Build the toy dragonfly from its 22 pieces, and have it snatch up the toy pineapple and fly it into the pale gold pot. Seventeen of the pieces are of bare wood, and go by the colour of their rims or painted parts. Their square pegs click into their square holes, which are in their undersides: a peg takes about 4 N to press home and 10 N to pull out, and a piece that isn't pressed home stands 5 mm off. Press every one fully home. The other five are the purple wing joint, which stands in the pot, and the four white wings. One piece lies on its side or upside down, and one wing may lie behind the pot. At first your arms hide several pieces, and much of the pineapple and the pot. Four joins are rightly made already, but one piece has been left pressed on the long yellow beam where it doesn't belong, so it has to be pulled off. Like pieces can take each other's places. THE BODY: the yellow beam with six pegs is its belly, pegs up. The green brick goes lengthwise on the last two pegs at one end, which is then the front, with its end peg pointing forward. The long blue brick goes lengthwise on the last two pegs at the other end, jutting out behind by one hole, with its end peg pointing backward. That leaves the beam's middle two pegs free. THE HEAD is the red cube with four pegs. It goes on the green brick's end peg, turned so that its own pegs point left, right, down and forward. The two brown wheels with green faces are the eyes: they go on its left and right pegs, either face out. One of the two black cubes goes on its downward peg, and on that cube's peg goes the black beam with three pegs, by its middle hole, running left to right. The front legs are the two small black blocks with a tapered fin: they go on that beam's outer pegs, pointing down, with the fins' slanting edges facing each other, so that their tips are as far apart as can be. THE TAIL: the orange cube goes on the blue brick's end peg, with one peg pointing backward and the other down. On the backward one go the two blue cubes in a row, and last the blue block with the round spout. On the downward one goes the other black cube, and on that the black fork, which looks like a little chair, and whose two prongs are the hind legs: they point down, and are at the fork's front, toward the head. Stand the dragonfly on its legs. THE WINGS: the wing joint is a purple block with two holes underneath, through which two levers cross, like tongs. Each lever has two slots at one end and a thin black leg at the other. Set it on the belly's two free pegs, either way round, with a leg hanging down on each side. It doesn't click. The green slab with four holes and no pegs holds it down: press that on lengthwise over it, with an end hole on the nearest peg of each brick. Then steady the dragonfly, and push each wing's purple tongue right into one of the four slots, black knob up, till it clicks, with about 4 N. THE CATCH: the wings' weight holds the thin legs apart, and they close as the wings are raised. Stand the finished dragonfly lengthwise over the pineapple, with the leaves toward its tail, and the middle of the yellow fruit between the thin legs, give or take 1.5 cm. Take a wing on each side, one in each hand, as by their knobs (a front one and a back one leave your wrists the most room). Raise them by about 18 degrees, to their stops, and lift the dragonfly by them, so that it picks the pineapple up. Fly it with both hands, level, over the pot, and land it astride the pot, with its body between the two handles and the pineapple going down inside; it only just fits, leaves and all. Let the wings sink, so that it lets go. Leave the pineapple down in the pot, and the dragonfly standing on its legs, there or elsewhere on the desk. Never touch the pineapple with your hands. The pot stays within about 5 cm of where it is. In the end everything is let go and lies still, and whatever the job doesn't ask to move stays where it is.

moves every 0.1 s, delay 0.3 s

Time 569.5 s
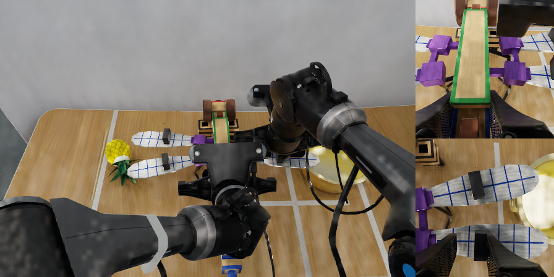C553 R536634340505596527600497495031 L511638333498564577600498504031

L491501500501497502490
L492501500501497502490
L494501500
L496500500
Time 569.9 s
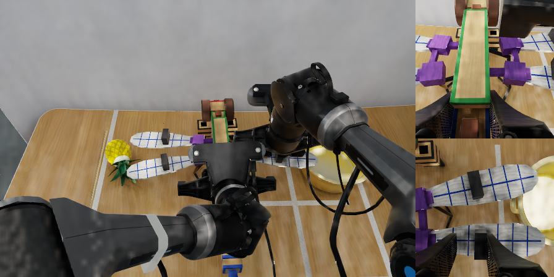C553 R536634340504596527600497495031 L510638333497564577600498505031

hold
hold
hold
R500499501
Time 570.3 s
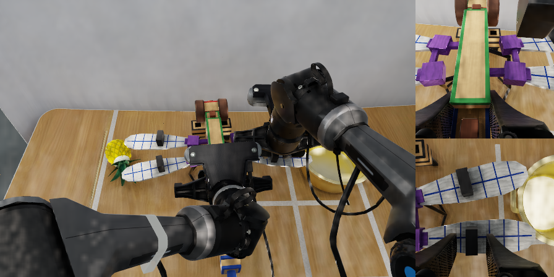C553 R536634340504596527600497495031 L508638333494564577600499508031

R500498501 L499500500500500500490
R500497503
R500495504
R500493506
R501493507
R501492508
R502492509
R504491509 L500498500
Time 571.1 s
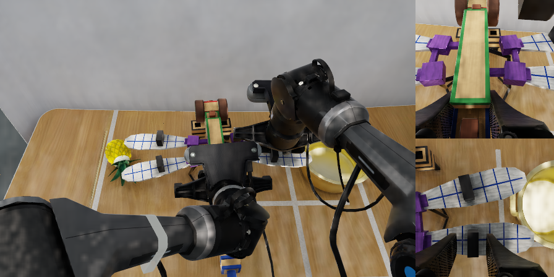C553 R536632342504596529600497496031 L508638333494564577600499509031

R507490509499501500500 L500497500
R510490507500502501500 L500495500
R511490506501503501500 L500492500
R512490504502503501500 L501489501501499499490
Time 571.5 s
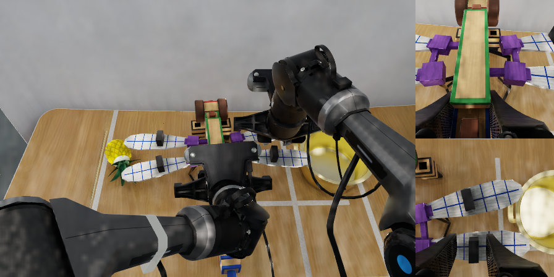C553 R536628345503596529600498496031 L508638333494564577600499509031

R512490503502503501500 L502486501
R513490501503503501500 L503483502
R512490501503503501500 L504480503
R512492499503503501500 L504479503
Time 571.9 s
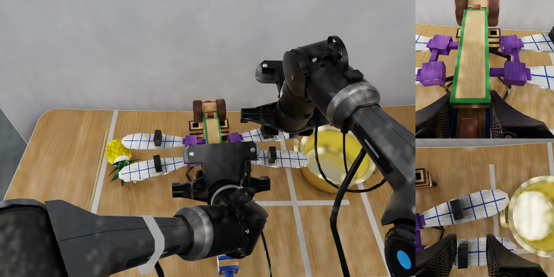C553 R539625347503595531600499494031 L507637333493564576600501509031

R511494498503503501500 L502479503
R508497499502502501500 L500480504500499498490
R504498500 L498482505
R502499501 L496483507499498498490
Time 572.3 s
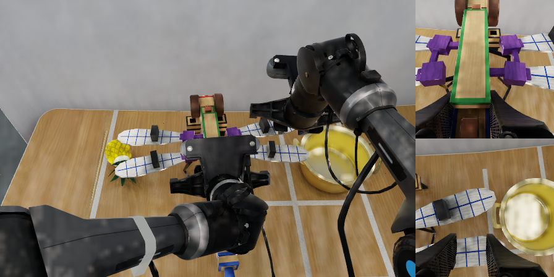C553 R543622347503594534600500491031 L506633333492564577600501510031

L495485508499498497490
R501500502 L494486509499498497490
R501500502 L492487510499498497490
L491488512499498497490
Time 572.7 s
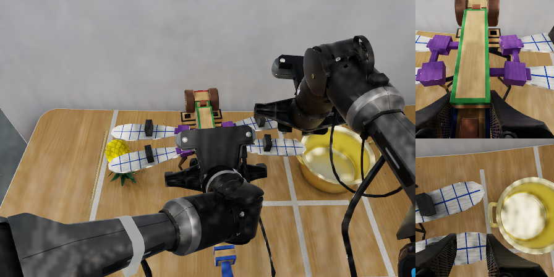C553 R544622346503594535599500490031 L504630334489565575599502512031

L491489513499498496490
L491489514499498495490
L492488514500499495490
L492487514501499495490
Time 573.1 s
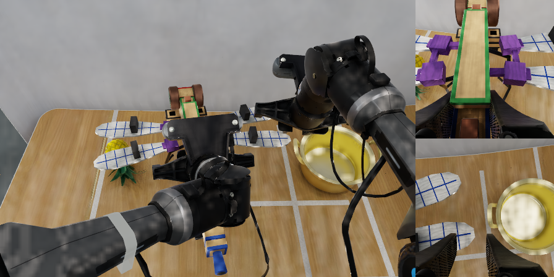C553 R544622346503593535599501489031 L497628336483567572598504518031

L492485515502500495490
L492484516502500494490
L491483516503500494490
L491483516504500494490
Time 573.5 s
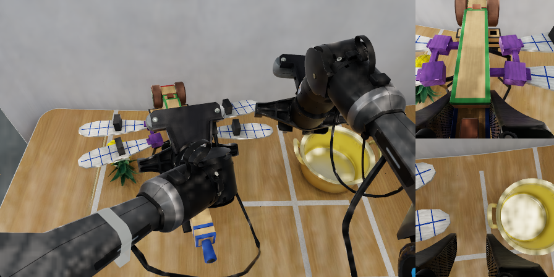C553 R544622346503593535599501489031 L490627339479569569597506524031

L491482516505500494490
L492480516505501494490
L491479517506501495490
L491477517507501495490
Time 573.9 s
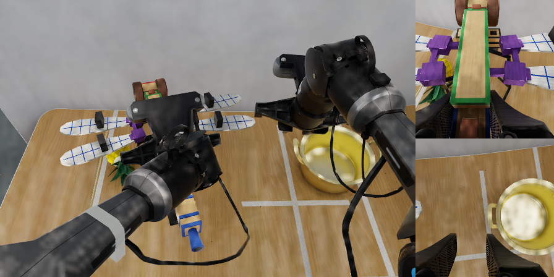C553 R544622346503593535599501489031 L482626342475570566595506530031

L490476517508501495490
L489477516508501495490
L489477516509501495490
L488479515509501496490
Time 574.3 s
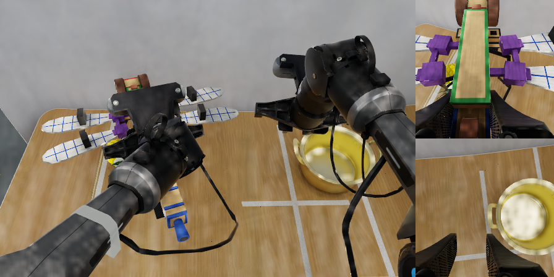C553 R544622346503593535599501489031 L474624344471571565594506535031

L488480515510501496490
L488480514510501496490
L489482513510501496490
L492484512510502496490
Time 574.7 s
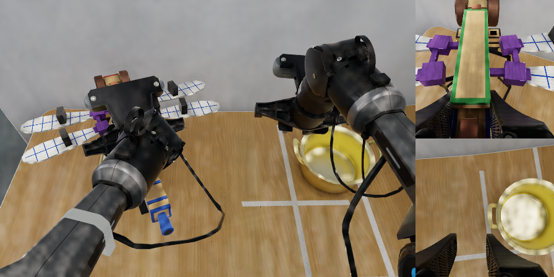C553 R544622346503593535599501489031 L465622345468570564592506540031

L494486511510502497490
L497488511510503497490
L499488511510503497490
L501487512510504497490
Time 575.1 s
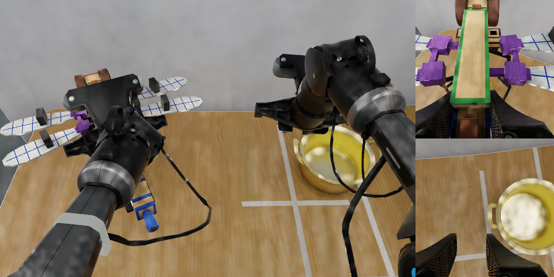C553 R544622346503593535599501489031 L458621344464569563589506544031

L503486512510504497490
L507484514509505497490
L510483515509505497490
L511483515509506497490
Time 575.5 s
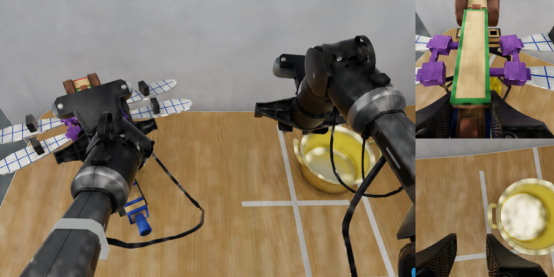C553 R544622346503593535599501489031 L453623343463569562588505547031

L511482516510505497490
L511482516510505497490
L512482516510505497490
L511484514509505497490
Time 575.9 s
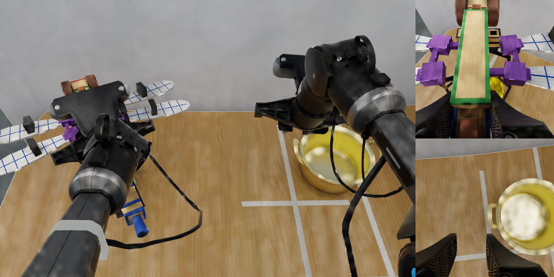C553 R544622346503593535599501489031 L452623343462569562588506547031

L508487511507503498490
L505492507504502499490
L502497503
hold
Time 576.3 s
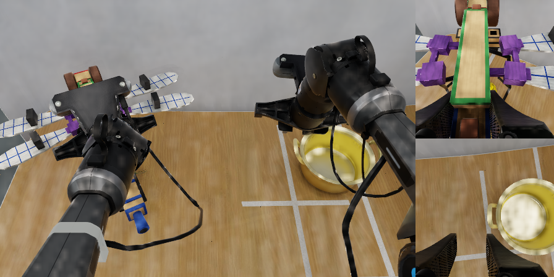C553 R544622346503593535599501489031 L454620345465566567590502545031

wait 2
L502504501
L504507502499502500490
L504514501
L502522500
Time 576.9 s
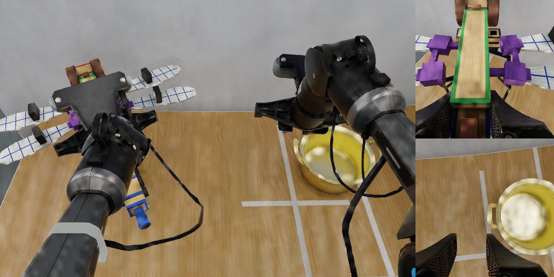C553 R544622346503593535599501489031 L455619347467564569590500544031

L501529499
L499532498
L499532498
L499531498
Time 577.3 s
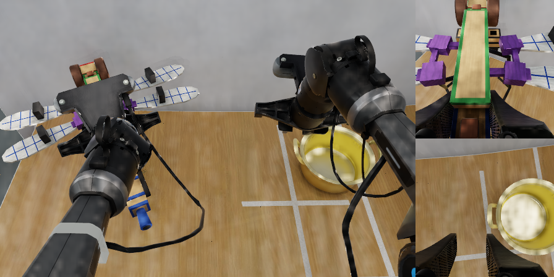C553 R544622346503593535599501489031 L456621347468563571591499542031

L498530497497499500490
L497529496497498501490
L496525496497498501490
L495522495497497501490
